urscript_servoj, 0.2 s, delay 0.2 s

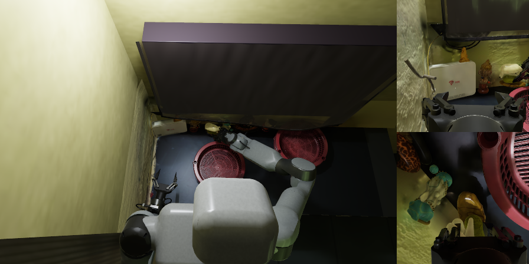R joints -13 57 -60 71 -136 23 -3, 585 -48 81, 52 37 -77, -80 53 -28, 42. L joints 112 -78 -31 -109 -4 -17 3, 298 208 204, 95 -16 -26, -16 -99 -1, 89. Camera 18 21 1540, 36 2 -93, 3 -100 -1
servoj([-0.2186, 0.9891, -1.0527, 1.2449, -2.3655, 0.3978, -0.0525]) # right
rq_move(135) # right
servoj([1.9474, -1.3651, -0.5392, -1.8968, -0.0760, -0.2984, 0.0515]) # left
rq_move(0) # left

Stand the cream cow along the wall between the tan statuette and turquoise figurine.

servoj([-0.1886, 1.0863, -1.0983, 1.0579, -2.4290, 0.2892, 0.0726]) # right
rq_move(255) # right
